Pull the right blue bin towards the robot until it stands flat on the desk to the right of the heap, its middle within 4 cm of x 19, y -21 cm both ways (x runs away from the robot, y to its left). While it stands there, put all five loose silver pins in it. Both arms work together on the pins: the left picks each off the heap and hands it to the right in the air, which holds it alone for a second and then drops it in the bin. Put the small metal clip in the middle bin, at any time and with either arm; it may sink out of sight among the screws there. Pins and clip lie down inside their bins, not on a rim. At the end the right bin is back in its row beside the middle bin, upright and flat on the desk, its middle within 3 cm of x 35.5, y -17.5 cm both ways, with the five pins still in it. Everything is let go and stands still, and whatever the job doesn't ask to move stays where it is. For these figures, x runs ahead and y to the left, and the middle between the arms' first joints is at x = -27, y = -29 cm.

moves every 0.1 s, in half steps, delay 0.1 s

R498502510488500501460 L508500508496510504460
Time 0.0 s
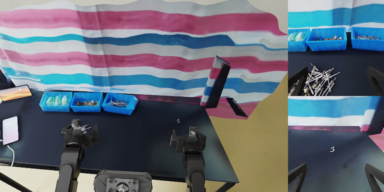C552 R549708362502536593600501498099e556705242 L436704368503533594600500497099e420705249

R499506518474498499460 L515502511490522510460
R496490544462496498460 L519496527487536519460
R495482564452496498477 L526498535481546525465
R500478572452496496493 L528500539479550527482
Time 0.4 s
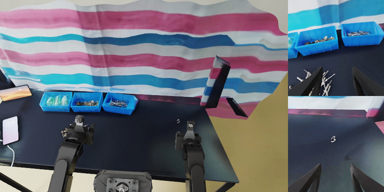C552 R547711365500564577600500500043e557704254 L442704371522544587595509472036e411702257

R501490566448496497500 L528500539479550527495
R501500562444496497500 L526506537479548529500
R501500564442496497500 L526508539479548527500
R501502562442496497500 L524512537477548527500
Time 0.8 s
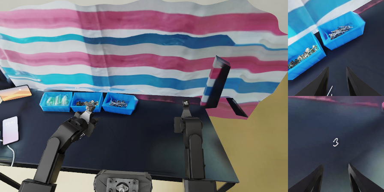C552 R546712375499590543600499503042e564695282 L450702377543560567574519436029e398692278

R501504560442496499500 L520514539477548529500
R552528536443494475500e652304653 L522516541477548527500
R564536535451502474500e562352615 L520520541475546527500
R541536524477502483500 L522526545475544529500
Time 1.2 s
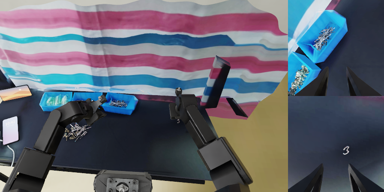C552 R545714384498599511600501507042e582672306 L457702384550577539540520410029e396678301

R508538508492502496500 L526528549475544529500
R492528498 L538532544473544525500
R488522499e501482514 L544532542473544523500
R490514498e507474516 L530536535477534523500
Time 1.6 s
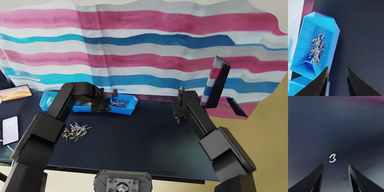C552 R544720384496600508600503506042e582666311 L464706392543590511501512401029e405660324

R510498504500500492500 L521528529479524519500
R523478517504504496500 L511522513485516513500
R519482515 L506514508489508511500
R515486511e513472511 L496514502494504508500e529458521
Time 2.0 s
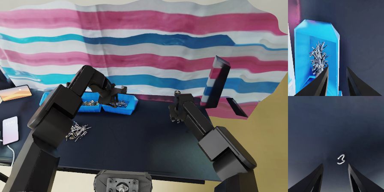C552 R544721383499600506600501507042e583664313 L468708397537593498486503401029e419644338

R514488509e513474511 L496514494494500506500
R518486509504500494500 L490512496498500508500
R502496502 L496504500
hold
